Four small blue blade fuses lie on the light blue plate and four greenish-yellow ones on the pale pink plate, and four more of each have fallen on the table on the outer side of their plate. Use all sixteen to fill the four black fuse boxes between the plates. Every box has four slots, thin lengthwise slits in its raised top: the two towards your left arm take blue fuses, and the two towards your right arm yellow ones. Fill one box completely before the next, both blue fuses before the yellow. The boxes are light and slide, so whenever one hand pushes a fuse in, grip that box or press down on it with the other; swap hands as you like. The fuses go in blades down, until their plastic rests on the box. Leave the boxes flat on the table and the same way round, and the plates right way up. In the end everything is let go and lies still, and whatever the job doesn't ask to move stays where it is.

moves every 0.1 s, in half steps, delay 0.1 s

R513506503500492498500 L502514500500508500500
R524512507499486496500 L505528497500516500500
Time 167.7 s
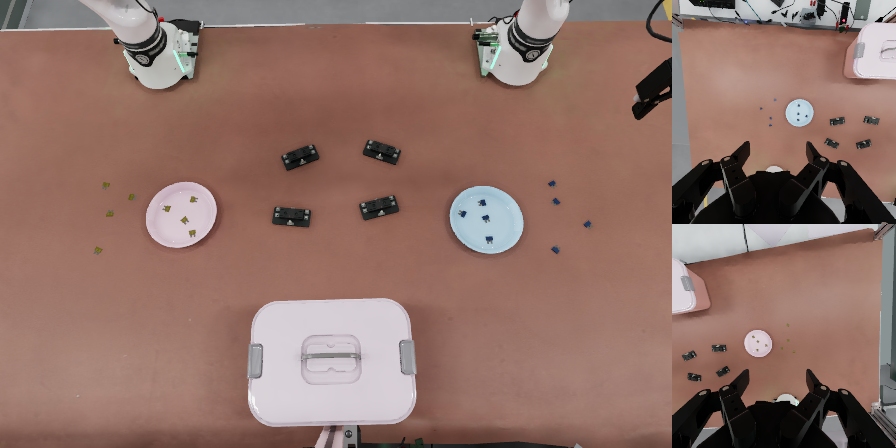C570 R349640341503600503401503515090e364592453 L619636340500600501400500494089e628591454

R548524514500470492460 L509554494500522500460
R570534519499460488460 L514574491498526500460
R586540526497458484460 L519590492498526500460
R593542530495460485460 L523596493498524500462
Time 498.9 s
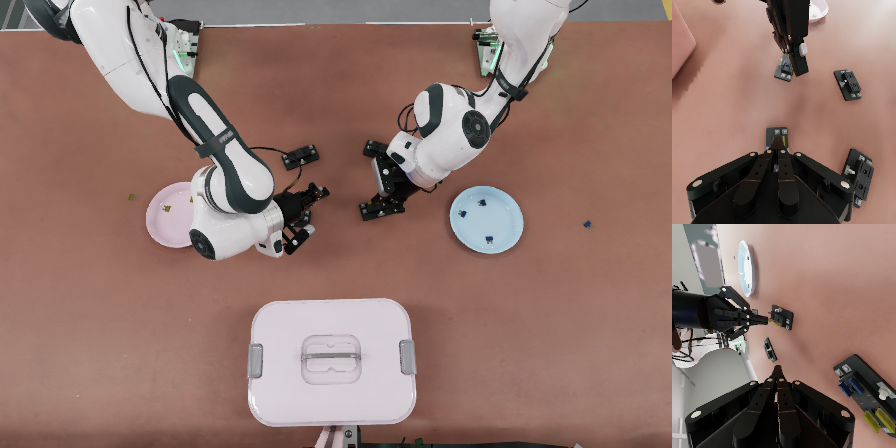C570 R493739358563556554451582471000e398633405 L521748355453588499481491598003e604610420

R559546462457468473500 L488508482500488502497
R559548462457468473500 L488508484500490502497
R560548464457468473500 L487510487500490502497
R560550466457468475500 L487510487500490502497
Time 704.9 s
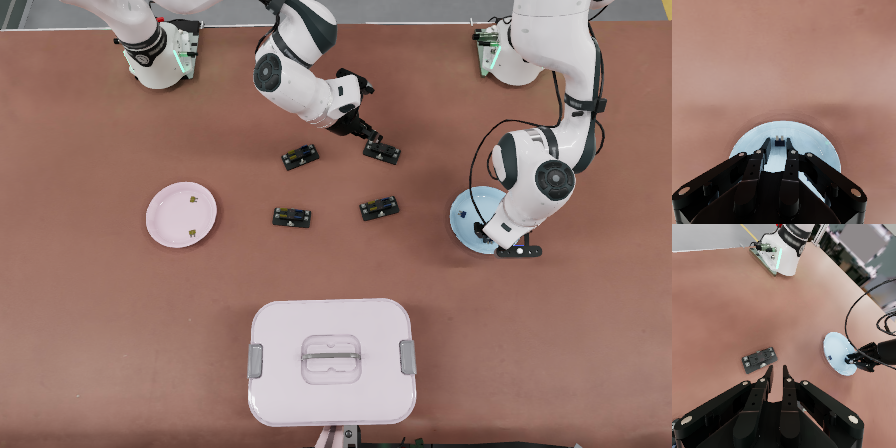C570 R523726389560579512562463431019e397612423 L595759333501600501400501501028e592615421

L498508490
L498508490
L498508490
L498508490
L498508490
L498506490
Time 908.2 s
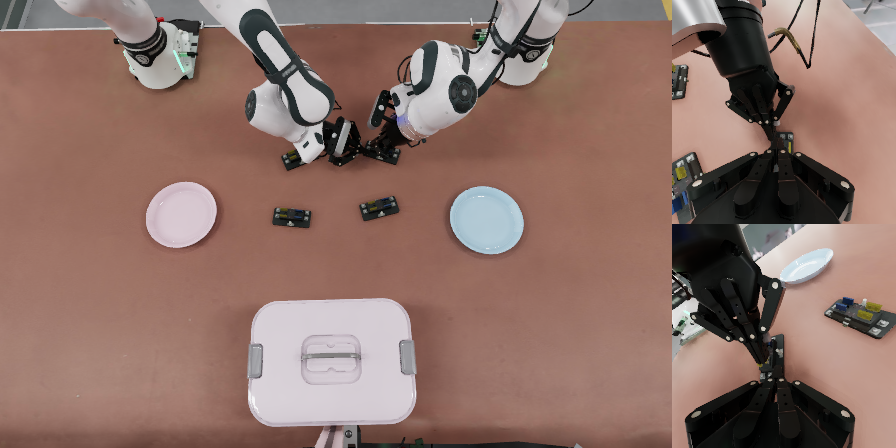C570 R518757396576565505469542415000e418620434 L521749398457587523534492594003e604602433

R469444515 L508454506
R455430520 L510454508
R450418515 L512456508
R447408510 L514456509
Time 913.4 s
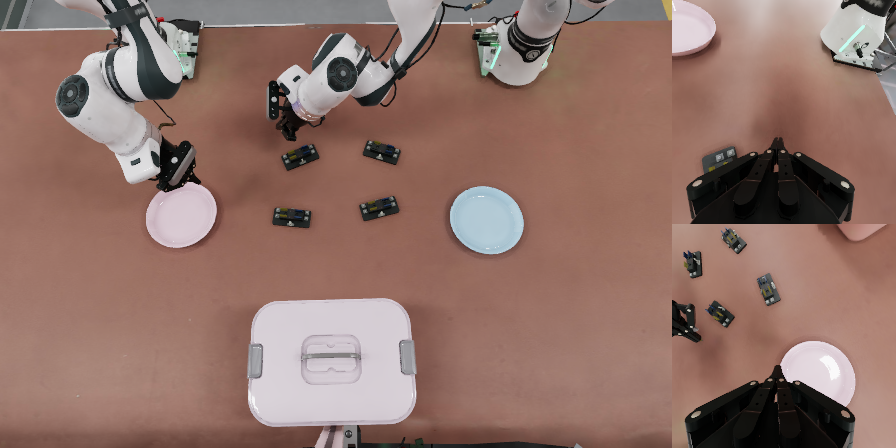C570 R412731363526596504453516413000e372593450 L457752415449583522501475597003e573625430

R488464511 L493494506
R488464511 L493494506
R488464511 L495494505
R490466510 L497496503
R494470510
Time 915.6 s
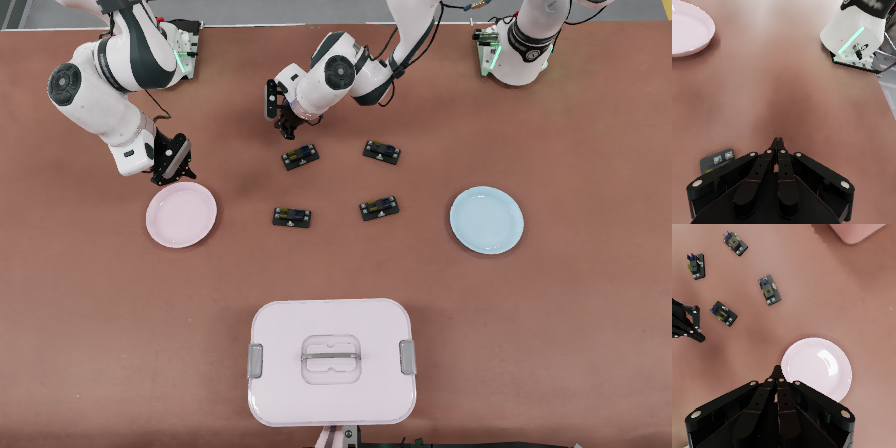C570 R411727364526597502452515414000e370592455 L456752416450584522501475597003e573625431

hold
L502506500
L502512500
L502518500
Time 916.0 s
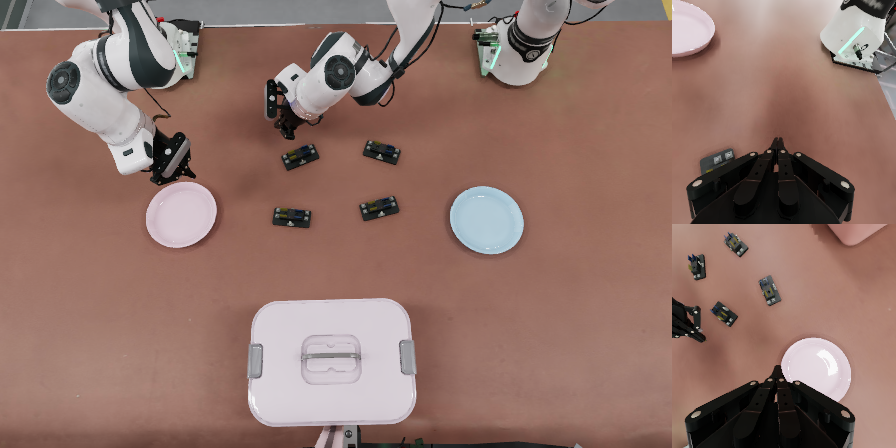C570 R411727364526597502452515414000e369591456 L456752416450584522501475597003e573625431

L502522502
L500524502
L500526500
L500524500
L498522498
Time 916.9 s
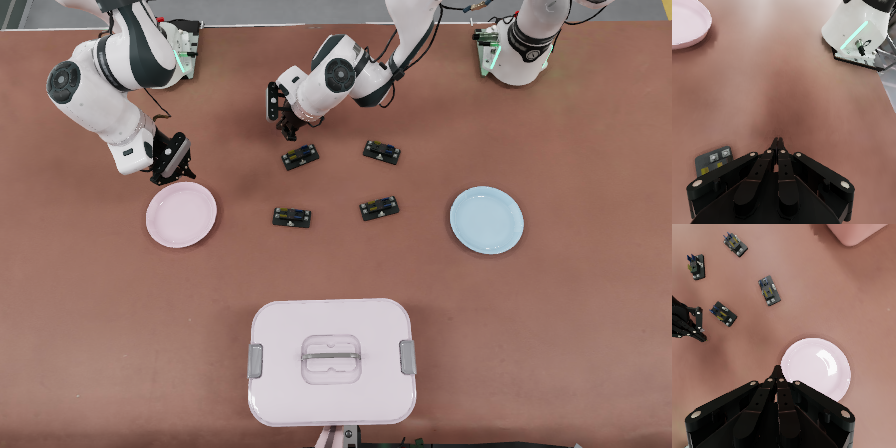C570 R411727364526597502452514414000e369591456 L457754416450584523500474597003e573626430

L495514495497500503537
L495514495497500503537
L493512495497500503537
L493510497498500502525
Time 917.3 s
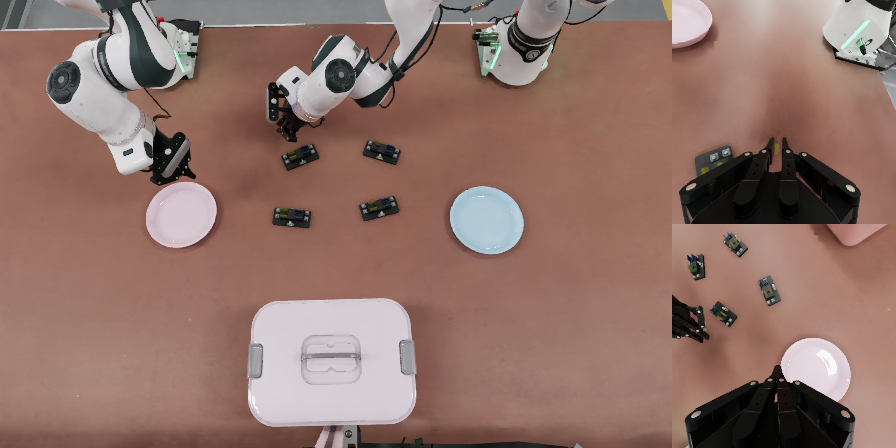C570 R411727364526597502452514414000e369591456 L457755416451584522500475597022e572626430

L493508497498500502512
L493508497
L493508497
L493508497
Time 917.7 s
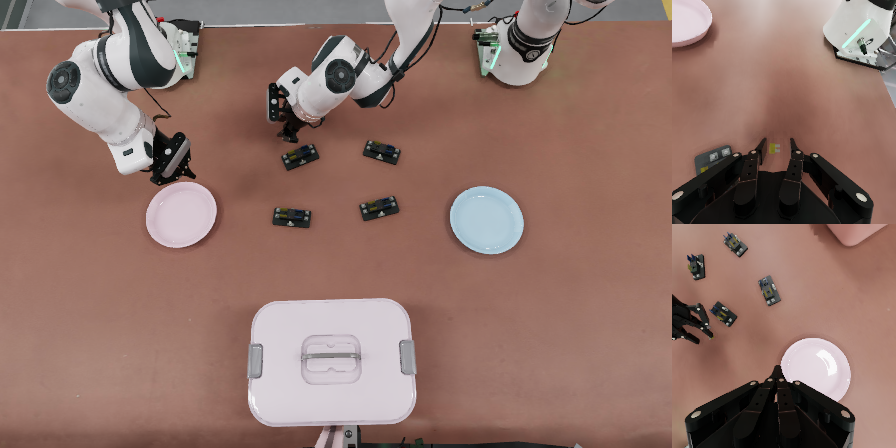C570 R411727364526597502452514414000e369591456 L457755416451584522500475597040e572627430

L493506497
L492504500
L494502501
L496498501
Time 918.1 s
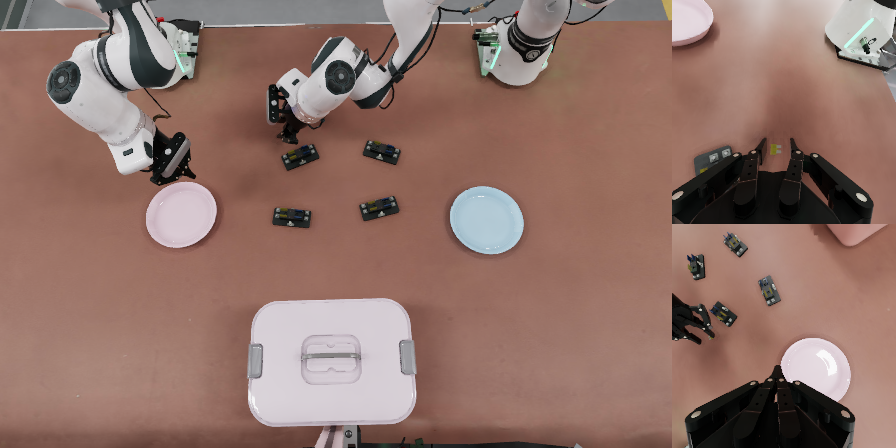C570 R411727364526597502452514414000e369591456 L457756416450584521499475597040e572627430

L496488501
L498478500
L498464500
L500450502
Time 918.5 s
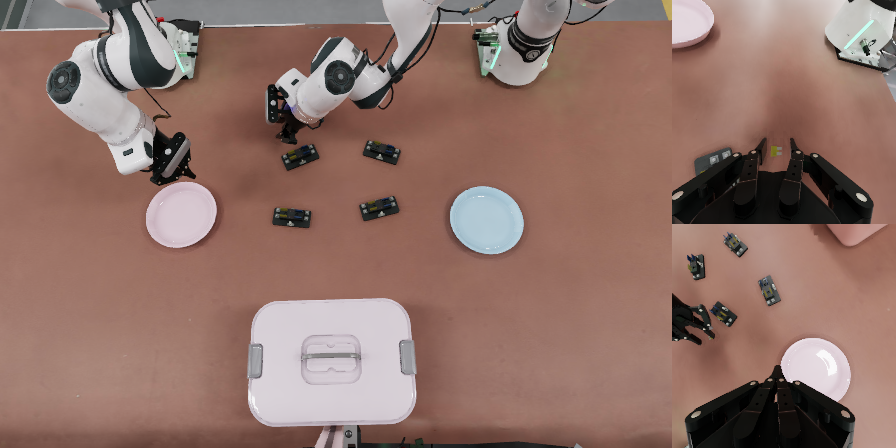C570 R411727364526597502452514414000e369591456 L456755415450584521499475597040e572627430

L505438505
L508430508
L512426510
L519428510
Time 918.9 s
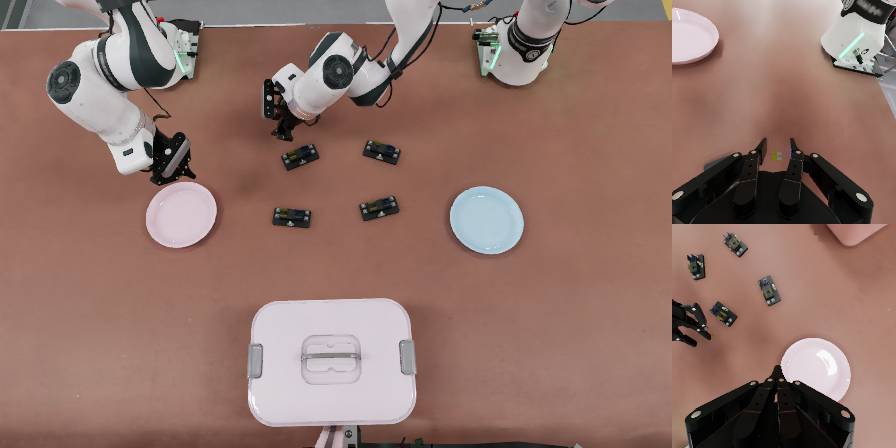C570 R411727364526597502452514414000e369591456 L453749414448583521501476597040e573625431

L525448511
L529468510501500494500
L531484509501500494500
L531492509501500494500
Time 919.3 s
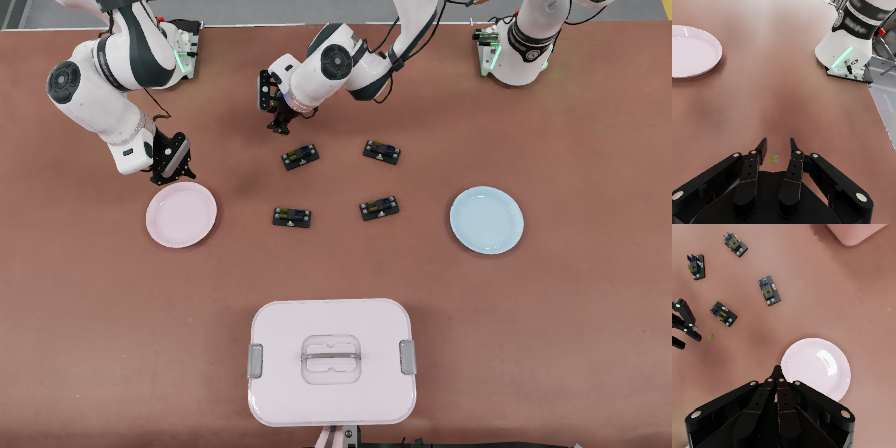C570 R411727364526597502452514414000e369591456 L452742415447582521501476597040e575622432

L528494508501500494500
L526492506501500494500
L526490506501500494500
L524490507501500494500
L525490509501500494500
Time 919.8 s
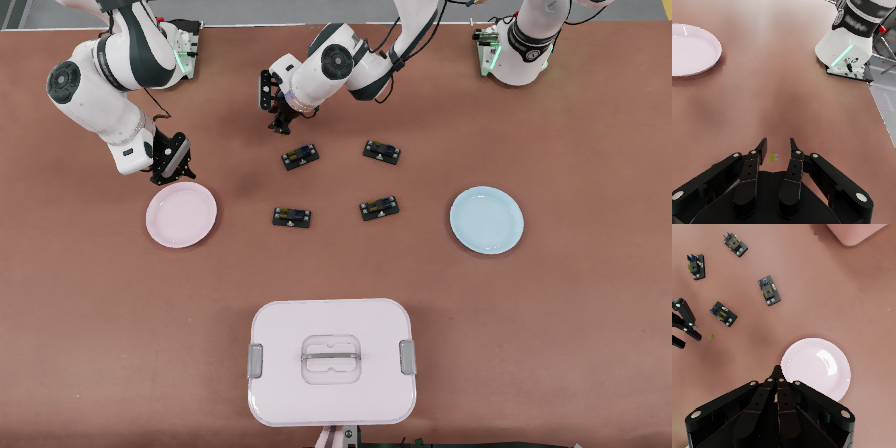C570 R411727364526597502452514414000e369591456 L453743415448583521501476597040e575622432

L525490509501498494500
L525490509
L524488507
L524488507
L524488507
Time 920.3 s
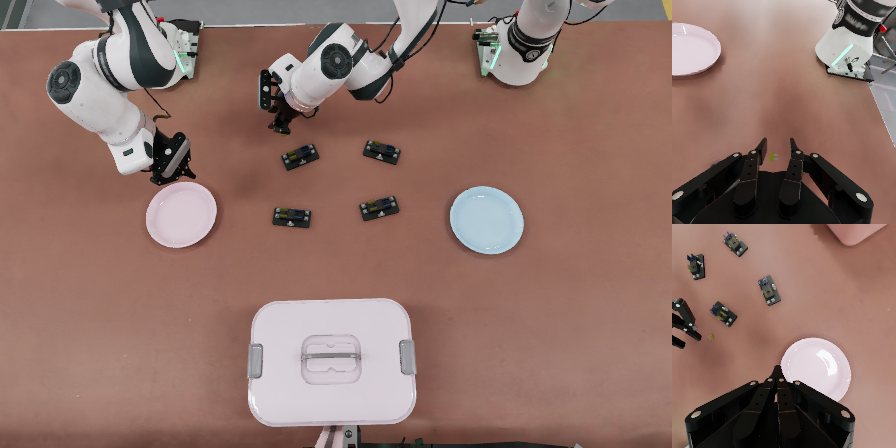C570 R411727364526597502452515414000e369591455 L453743415448583521501476597040e575621433

L524488507
L524488507
L522488505
L517490504
L513494503
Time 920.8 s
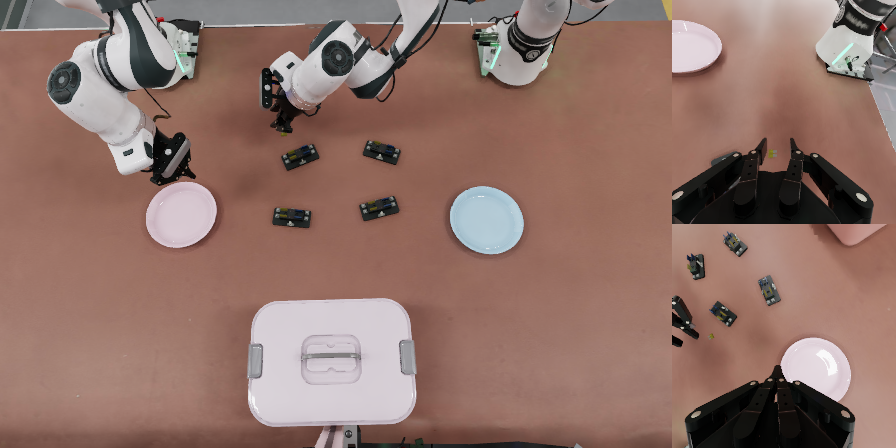C570 R411727364526597502452515414000e370591455 L455742416449584521500476597040e576620434

L507498503
L504502501
hold
hold
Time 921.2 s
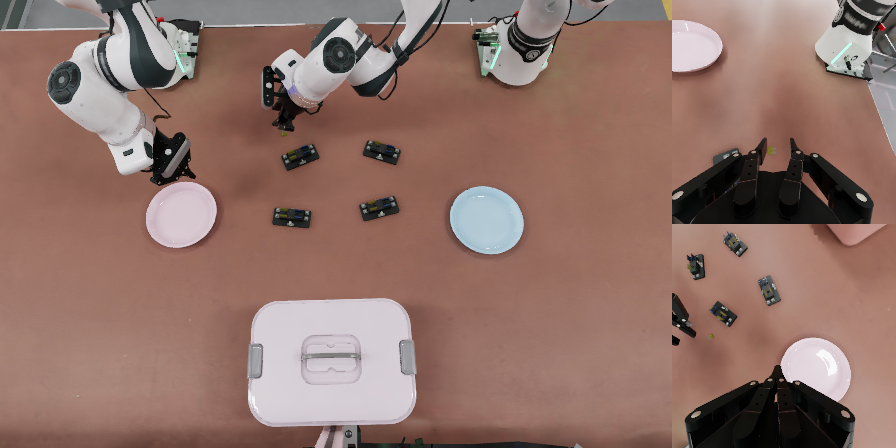C570 R411727364526597502452515414000e370591455 L456741416450584521500476597040e577619434

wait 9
R510502510503512503500 L500492500498506502500
R518504518506524507500 L502484498495510505500
R537508537506534509535 L508468492488518509478
R549512555507538511535 L516456488482526512478
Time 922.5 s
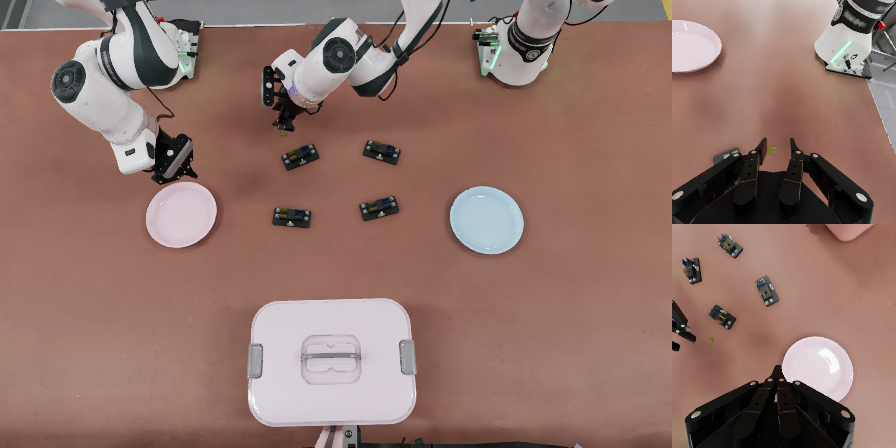C570 R413727365524597502443515419001e370591456 L456740415450584521503478597039e578618434

R555518572507536511534 L529452481480528513479
R557518581506534509520 L540452477480528513494
R550514579504528507507 L546458475482524510500
R548512577502526508500 L550464475482524510500
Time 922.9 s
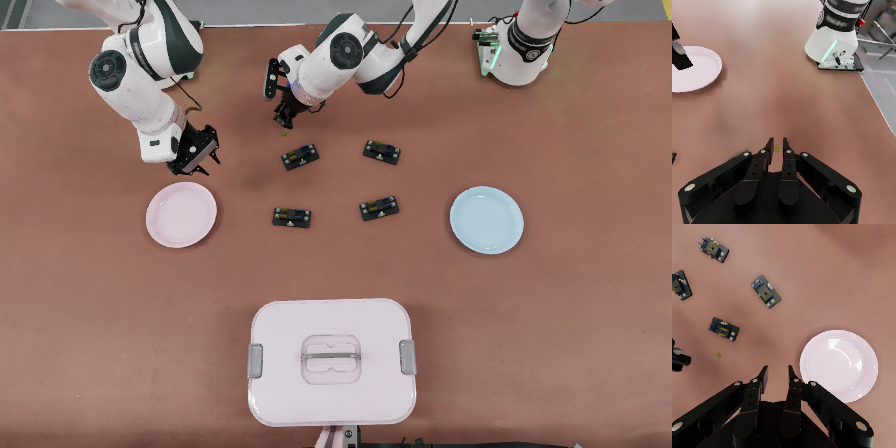C570 R423731374519598502429515432035e373591457 L460734412448583520515486598018e582614433

R549510579501526506500 L552468474482522510500
R549510581501528506500 L552470474482522510500
R530504563501520504500 L539478481486516509500
R530506563499520506500 L538478479486516509500
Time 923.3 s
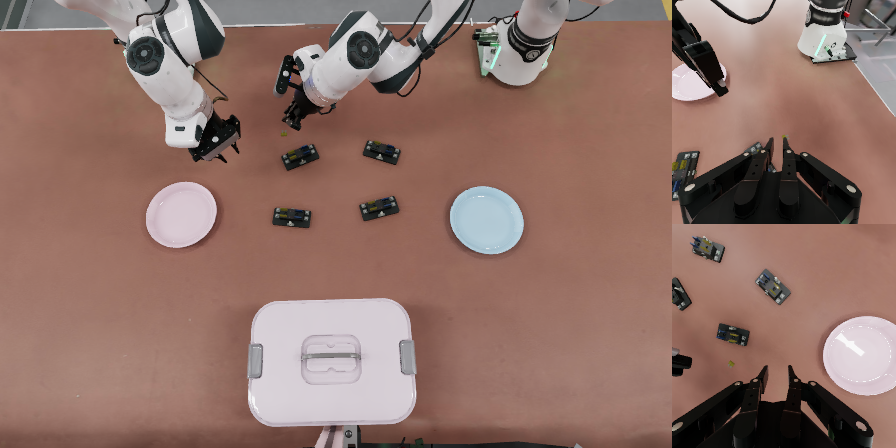C570 R433734384516599502420514442035e375591458 L467730407447583519525494597018e588610432

R530510563499522506500 L538480479486518509500
R541514573499524506500 L543478474484520512500
R530512559499518504500 L532480478488514511500
R532516559501518504500 L536480478488514511500
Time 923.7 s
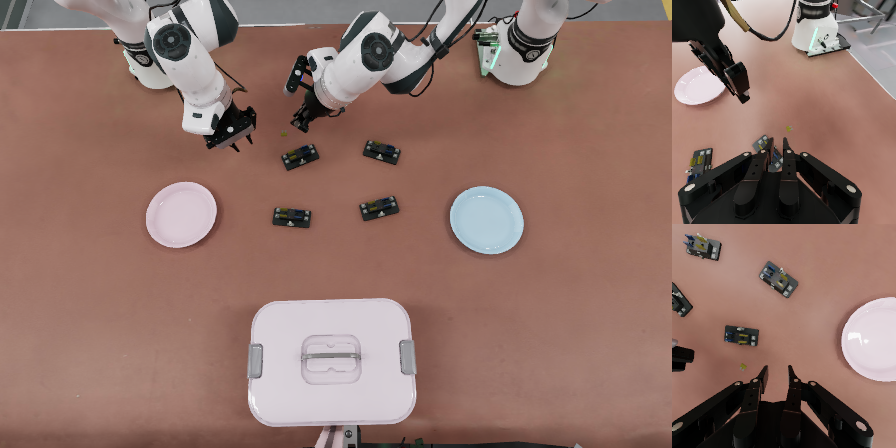C570 R439735392513599501414512450035e376592459 L472729404447583518533500594018e592608432

R534522558501520506500 L538478477486514511500
R541530565502524508500 L541478474485518514500
R532526552499518506500 L533480480488512511500
R535534554501520506500 L536480478486514511500
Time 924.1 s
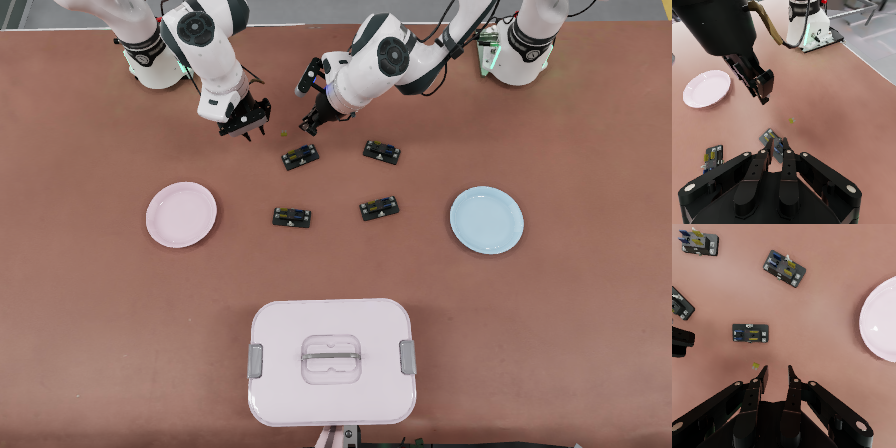C570 R447738401510599501408510461035e379592460 L478728399446582517541508591018e597606431

R536538551501522506500 L537480475486514511500
R541544556502526508500 L541478472484518512500
R543548556502528508500 L542480470482518512500
R542548548502528508500 L539480475482518512500
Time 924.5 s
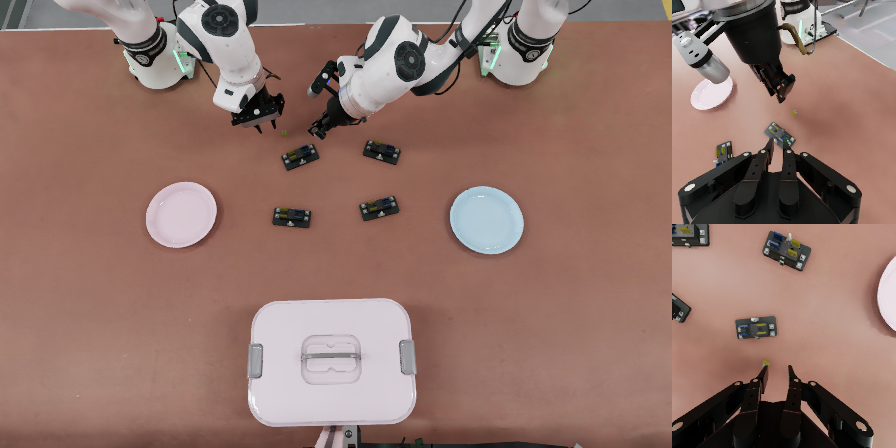C570 R453743410507600500404507473035e383593457 L484727395445582516547515587018e601604430

R535546535501524506500 L533482480484518512500
R526536523501518504500 L522482489488514511500
R520534514501518504500 L517482492488514511500
R512530510501518506500 L511484493488512511500
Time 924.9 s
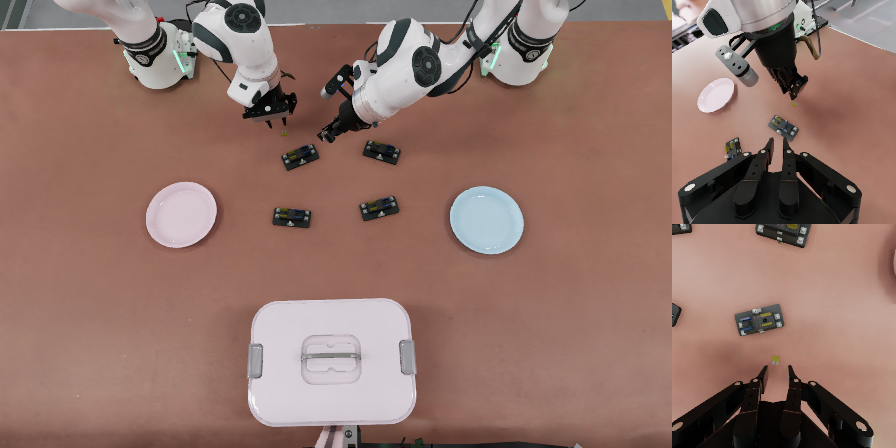C570 R457749415505600499401504484035e388595453 L489726392443581515553522582018e604603430

R510526506501518506500 L509484494488512509500
R507524503501516504500 L509484494488510509500
R504522501501516504500 L508484492488510509500
R500518498499510504500 L505484495492508508500
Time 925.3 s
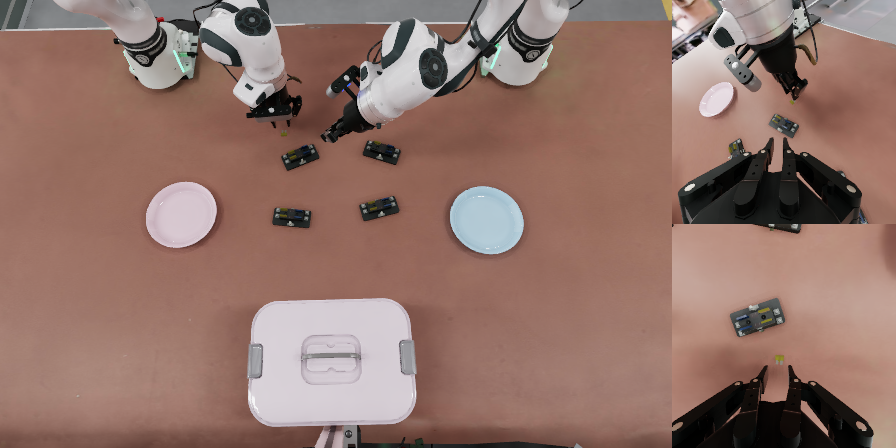C570 R459752417503600500400503493035e391597450 L491726391443581515558527577018e606603430

R500518498499510504500 L505484493486512509500
R498518498499512504500 L505484493482516512500
R497516497499510504500 L503484495482514512500
R497512497498508502500 L501486494486508509500
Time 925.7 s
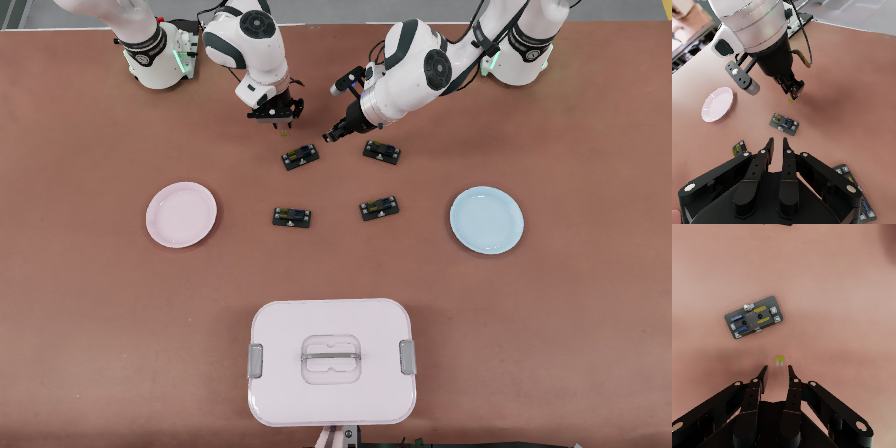C570 R459754417501600500400501498035e393598448 L492726390442580515562531572018e607603430

R497508495 L499488494491504506500
R497506495 L497486497493500506500
R495504495 L495486495495500505500
R495502495 L495486495495500505500
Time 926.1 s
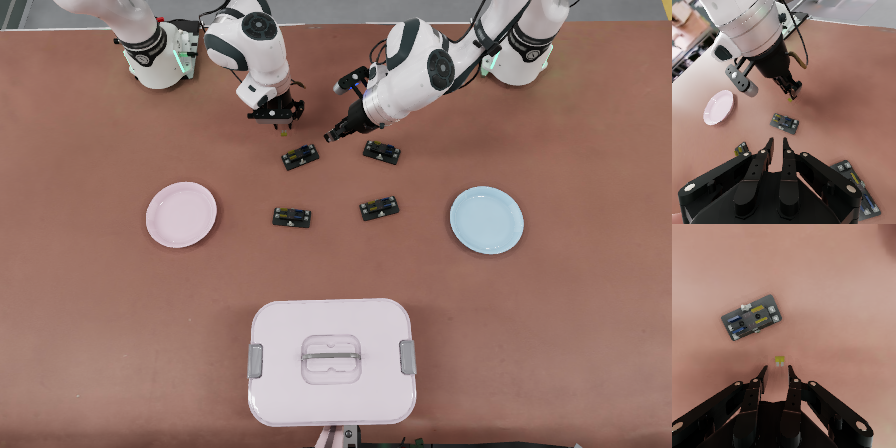C570 R460755417501600500400501500035e394598448 L493726390442580514564534569018e608603430

R495502495 L495486495495500505500
R495502495 L495486495495500505500
R495502495 L495486495495500505500
R495502495 L497486497495500505500
R497502495 L497490497
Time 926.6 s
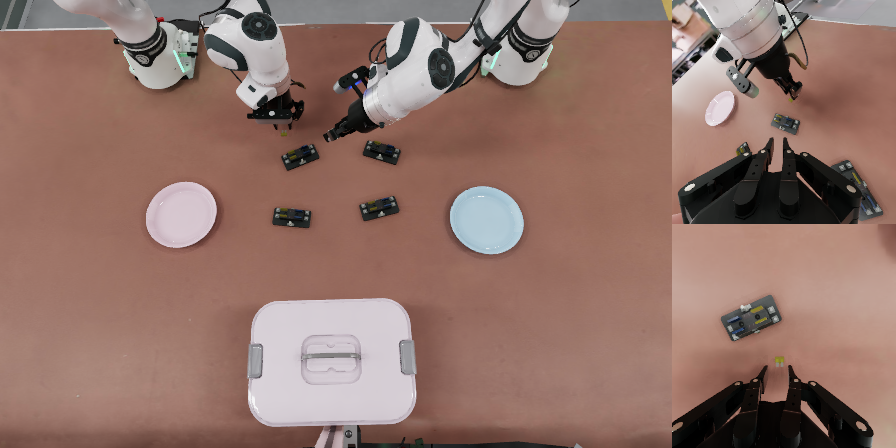C570 R459755417501600500400501500035e394598448 L492724390440579513563536568018e608602430

R498502498 L500494498
hold
hold
hold
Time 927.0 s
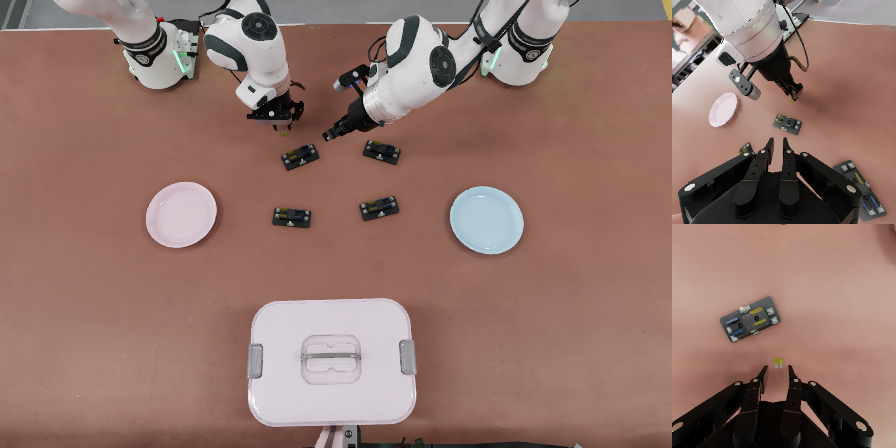C570 R459755417500600499400500500035e394598448 L492724390440579513563537568018e608602430

R500510498
R500518498
R500520498
R500520500
R502520500
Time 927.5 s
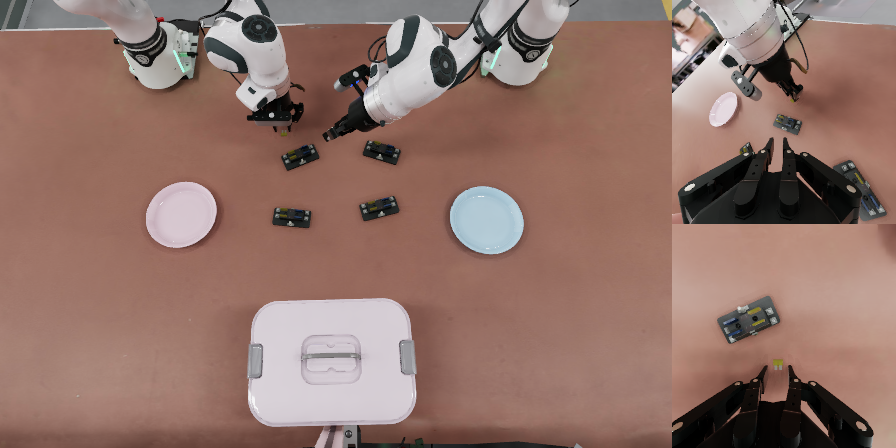C570 R459757416500600499400500500035e395599446 L492724390440579513563537568018e608602430

R502516500
R504512499
R502508500
R502506500
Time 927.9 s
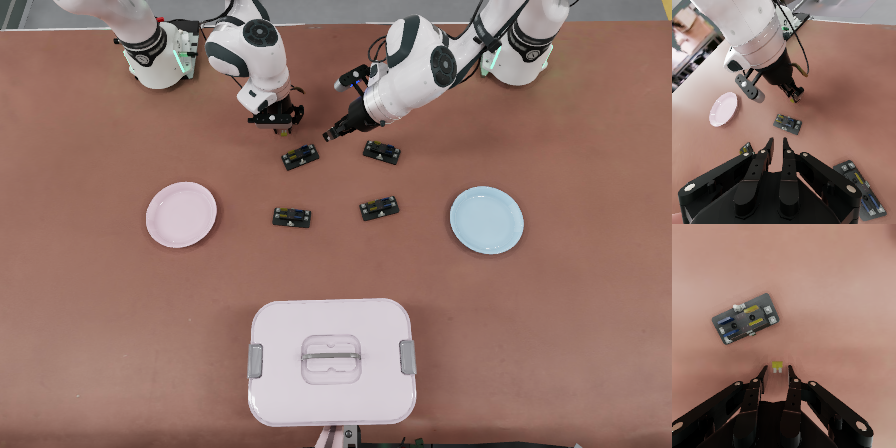C570 R459759417500600499400500500035e397600445 L492724390440579513563537568018e608602430

R502504498
R502504498
R502504498
R502504500
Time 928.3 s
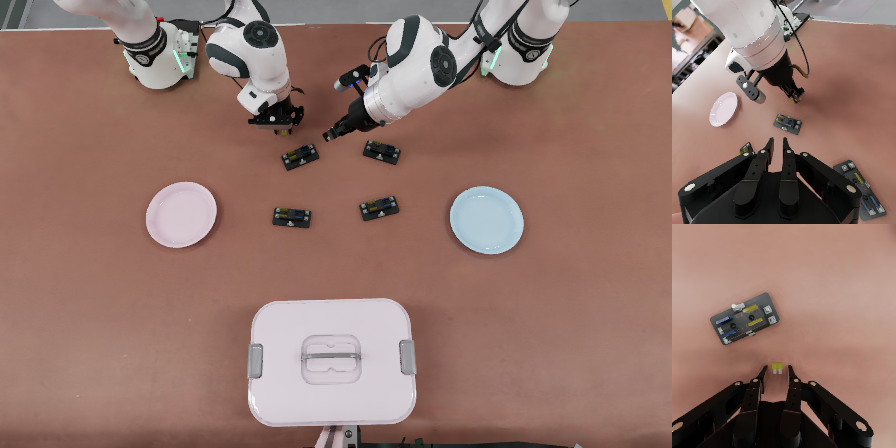C570 R459760416500600499400500500035e397601444 L492724390440579513563537568018e608602430

R502504500
R502504500
hold
R502504500
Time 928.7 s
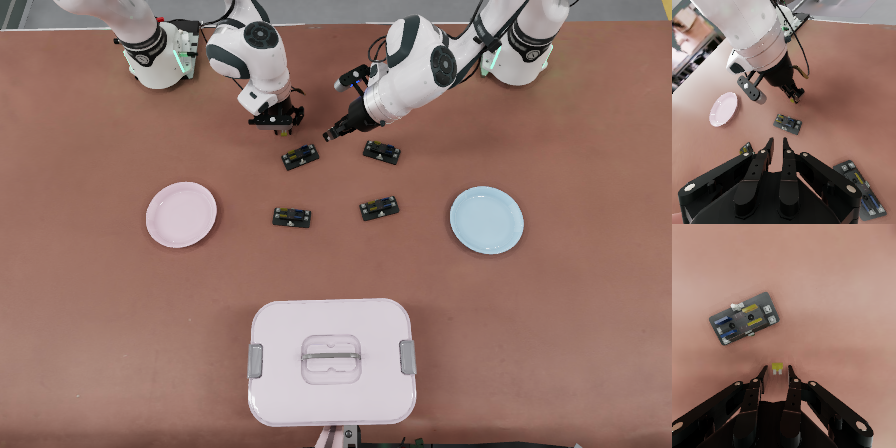C570 R459761416500600499400500500035e398601444 L492724390440579513563537568018e608602430

R502502500
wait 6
R500500500500498500465
R500498500500498500465
R500500500500498500467
R500500500500500500483
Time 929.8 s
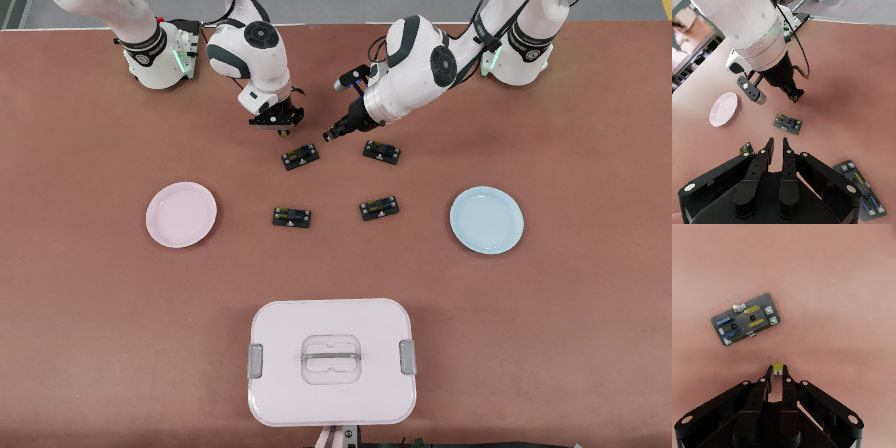C570 R459760416500600499400500500017e398601444 L492724390440579513563537568018e608602430

R500500500500500500484
R500500500500500500484
R500500500500500500484
R500496500
R500492500
R500486500503490497490
R500478500506478492490
R500468500511464487490
R497458497516456482490
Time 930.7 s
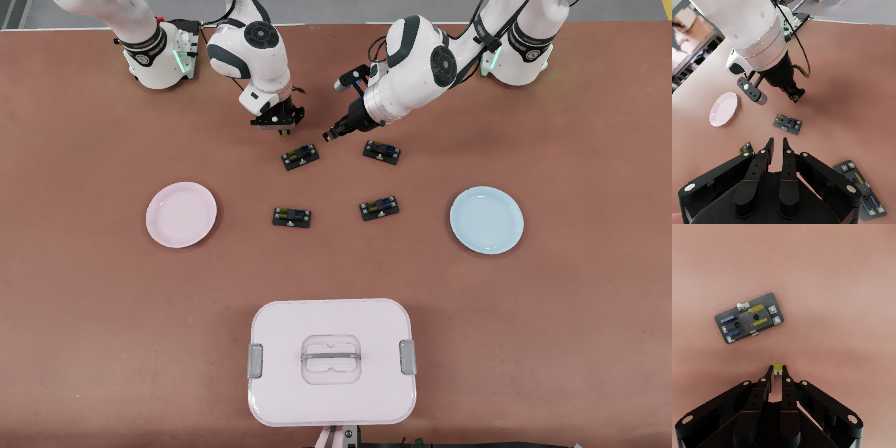C570 R460760417502600501400503492017e397601443 L492724390440579513563537568018e608602430

R492448494516452480490
R490440490514450478490
R486436491511450477490
R484434493511448477490
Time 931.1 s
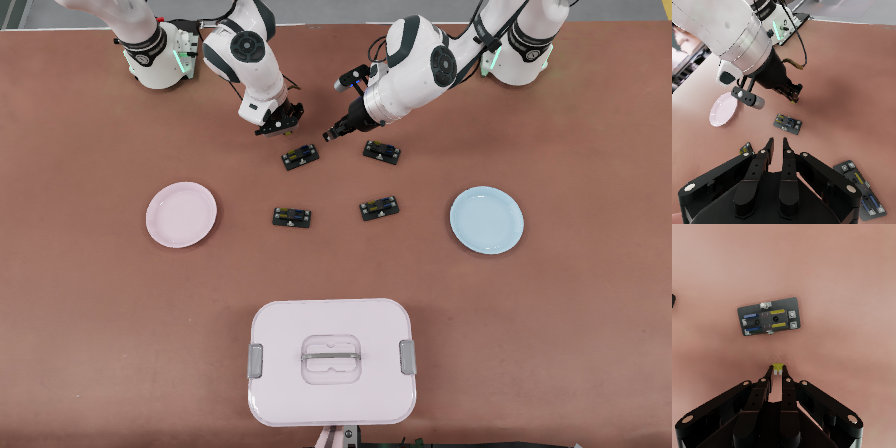C570 R462756415511599510405514473017e393600441 L492724390440579513563537568018e608602430

R484434493509448477490 L498500500
R486436491509448475490 L496500501
R490438490508448474490 L492502500
R492438490508448472490 L488502501
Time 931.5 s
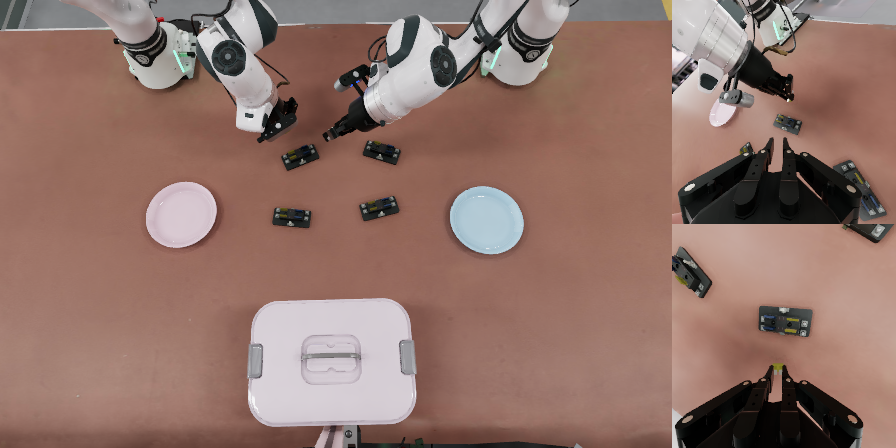C570 R462750413519596520417527451017e388598442 L492724390440579513563537568018e608602430

R493442487508450470490 L482502500
R497442484505450468490 L477504499
R500444484504452464490 L471504498
R502446483504452462490 L466506495
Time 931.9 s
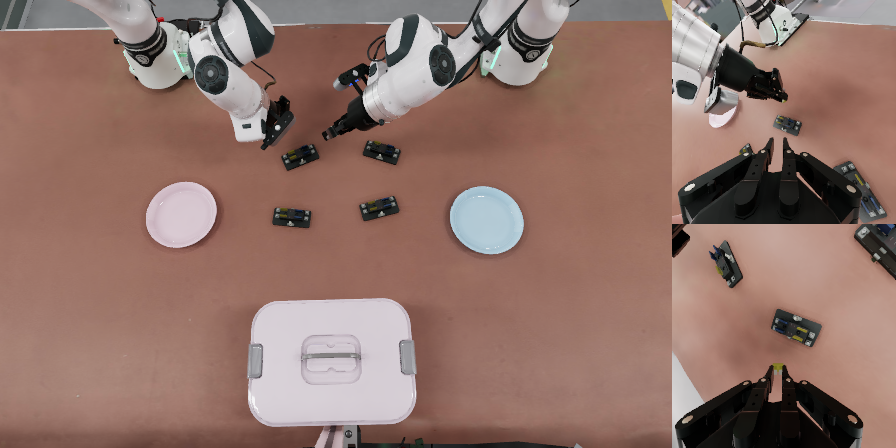C570 R461745409526592529436539434017e385597442 L491724391440579513563538568018e608602431

R504448483503452460490 L463506492
R508450480503454460490 L460510488
R512454479503454458490 L460512486
R515458476503456456490 L458516487
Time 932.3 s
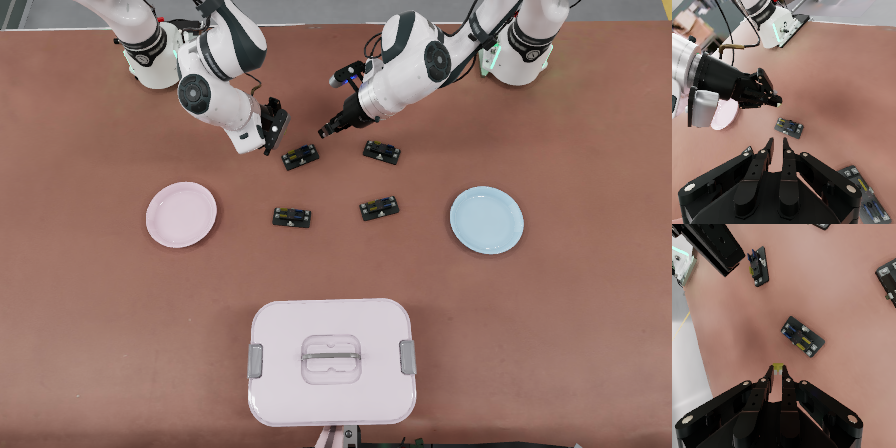C570 R461740405532587537460548422017e382597440 L489723391440579512563538567018e607602431

R519464475504456452490 L458518487
R523470472503458450490 L456520487
R526474470505458448490 L456522485
R527476467505460448490 L456522485
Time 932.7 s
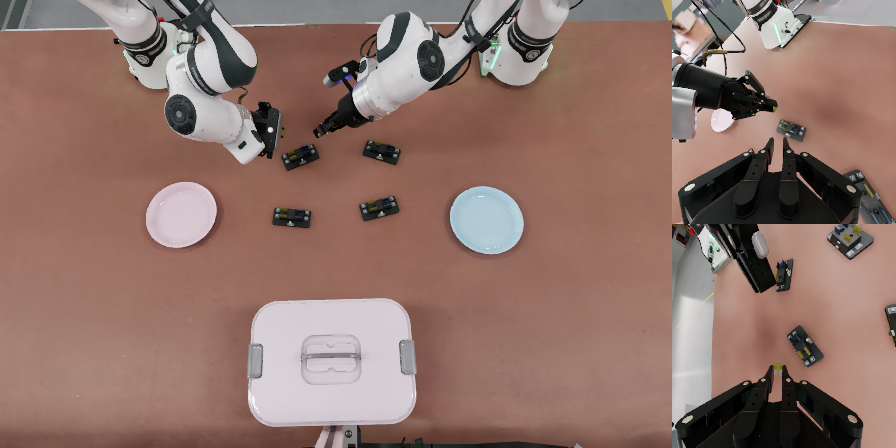C570 R461737400538581544487552415017e380599436 L486723391440579512563538567018e605603430

R531476466502462446490 L456522485
R531474466502462444490 L456522487
R531474466499462443490 L456522487
R531474466499464441490 L456522487
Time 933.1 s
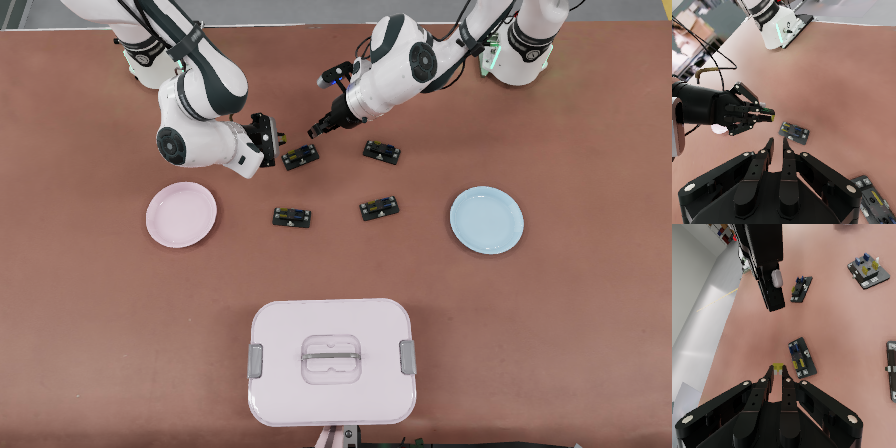C570 R463736394546572553518551416017e377604425 L482723391439579512563538567018e603605429

R531476464497466441490 L458522485
R533478464497466441490 L458524485
R533478466495468442490 L458524485
R534480470494470444490 L460524486
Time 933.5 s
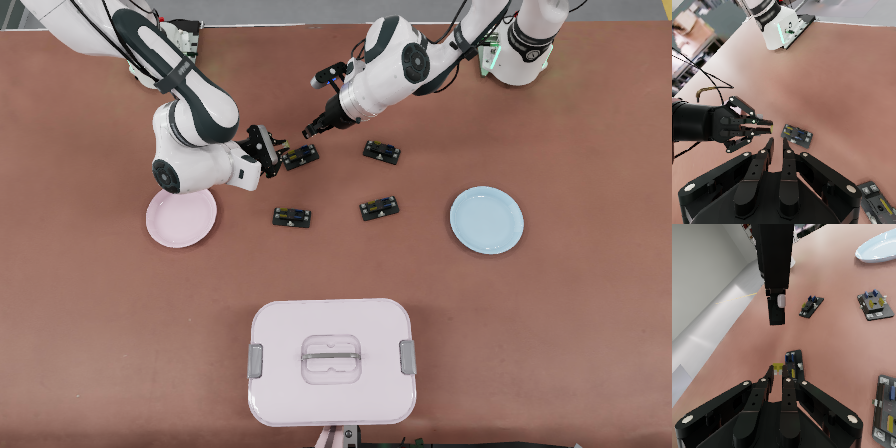C570 R465736389552562558539543419017e374610417 L479723391439579513563538567018e601606428

R527480475496474454490 L464524487
R527480484494476456490 L466524487
R526476490494478454490 L468524487
R527474494494478454490 L470522486
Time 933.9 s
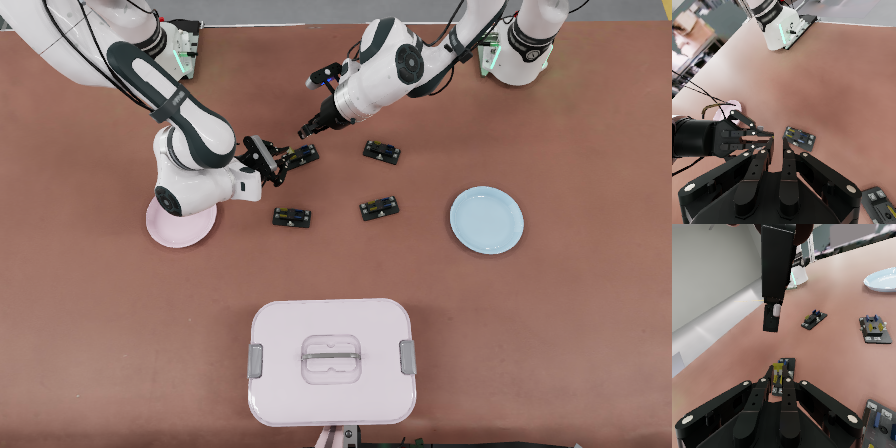C570 R468738385556553563557531424017e371618408 L477724391439578513563538567018e600607427

R526472498493478448490 L470522486
R525470503489476443490 L471524488
R523468503490480447490 L473524488
R519468504494484454490 L475524487
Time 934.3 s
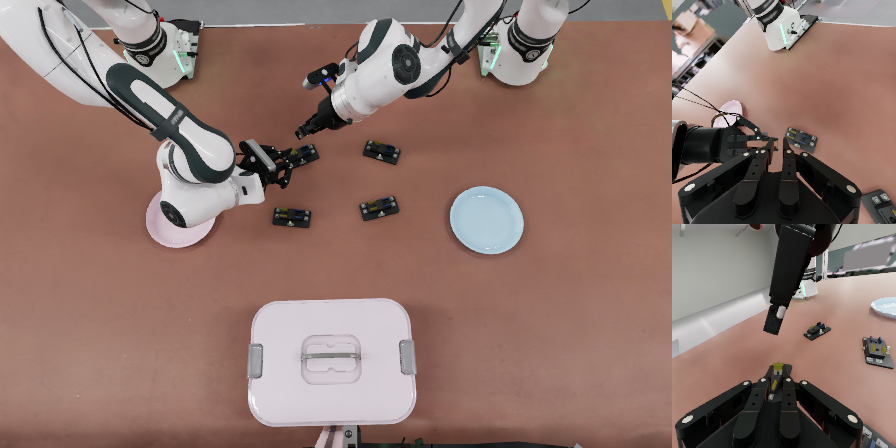C570 R470739386559546567567518428017e369623404 L475723391439578513563538567018e599608427

R515464501496490466490 L478524486
R512462499496492474490 L480524486
R510460500498494480490 L480524486
R510458500497494484490 L481522488
